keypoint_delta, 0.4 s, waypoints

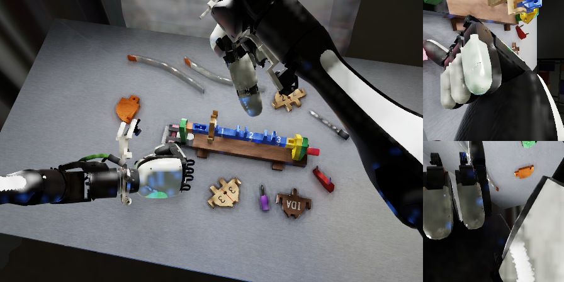R 69 520 324, -10 85 -52, 7 -52 -85, 90, tips 35 133 69, 38 18 82, 24 77 -1, 40 74 -13, 55 71 -26. L -102 735 277, 7 88 48, 99 -1 -13, 14, tips 21 -91 81, 23 -53 85, 15 -74 14, 32 -73 3, 49 -72 -7. Camera 750, 0 92 40, 100 0 0

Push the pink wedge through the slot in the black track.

R499500501500502503500497496t500499500i500501500r500500500 L501499507488498504516498500t500500500r500500500
